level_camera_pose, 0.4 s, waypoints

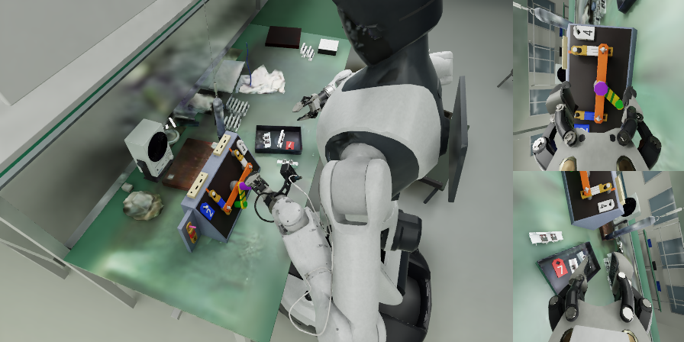R 169 794 922, -85 34 -41, -50 -77 39, 36. L -1 834 595, -47 37 80, 51 85 -10, 87. Camera 995, 0 79 62, 100 0 0
R542698480415534459450423539036 L500709399453537580551585490087

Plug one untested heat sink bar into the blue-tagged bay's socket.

L506689389456517588570567522113
